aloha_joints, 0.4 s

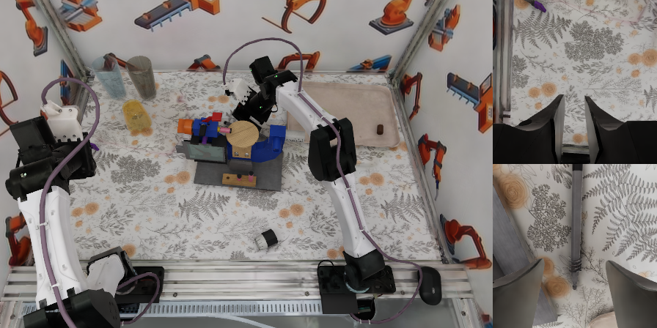R joints 25 144 132 -55 -19 -38, 486 -35 56, 18 46 -87, 92 -39 -1, 68. L joints 23 54 60 -53 11 14, 236 374 232, 71 6 -71, 9 -100 0, 22. Camera -172 7 954, 49 -2 -87, -1 -100 2
[0.395, 0.936, 1.055, -0.927, 0.193, 0.240, 0.23, 0.443, 2.519, 2.304, -0.960, -0.340, -0.661, 0.72]

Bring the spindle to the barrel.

[0.395, 0.936, 1.055, -0.927, 0.193, 0.240, 0.22, 0.447, 2.513, 2.214, -0.813, -0.326, -0.627, 0.29]
